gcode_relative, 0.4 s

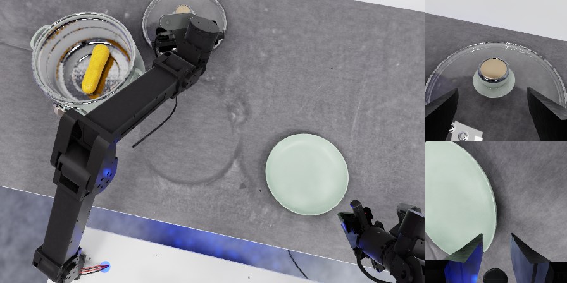R 219 -275 73, 39 32 -86, -66 -56 -50, 26. L 615 169 96, 82 31 -48, 35 -94 -1, 67. Camera 141 3 806, 26 5 -96, 20 -98 0

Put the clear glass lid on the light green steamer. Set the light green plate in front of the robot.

T1 G91 G1 X13.5 Y11.3 Z-29.2 A-0.1 B0.3 C0.0 S25.6
T2 G91 G1 X25.2 Y7.5 Z-21.7 A0.0 B0.0 C0.0 S67.7
